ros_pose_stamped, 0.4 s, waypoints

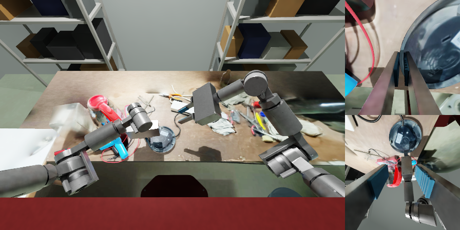R 384 -34 225, 1 71 -70, -100 1 0, 45. L 359 142 26, 2 0 -100, 12 -99 0, 7. Base. Head 0 57. Camera 61 0 736, 54 1 -84, 0 -100 -1
right_pose: {position: {x: 0.3841, y: -0.0342, z: 0.2251}, orientation: {x: -0.651, y: 0.654, z: 0.271, w: 0.273}}
right_gripper: {position: 0.0453}
left_pose: {position: {x: 0.3590, y: 0.1415, z: 0.0259}, orientation: {x: -0.998, y: -0.061, z: -0.011, w: 0.000}}
left_gripper: {position: 0.0069}
base: {forward: 0.0000, left: 0.0000, turn_left: 0.000}
head: {pan: 0.000, tilt: 1.000}

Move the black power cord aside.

right_pose: {position: {x: 0.3842, y: -0.0344, z: 0.2250}, orientation: {x: -0.651, y: 0.654, z: 0.271, w: 0.274}}
right_gripper: {position: 0.0458}
left_pose: {position: {x: 0.3727, y: 0.1427, z: 0.0818}, orientation: {x: -0.969, y: -0.035, z: -0.243, w: 0.004}}
left_gripper: {position: 0.0000}
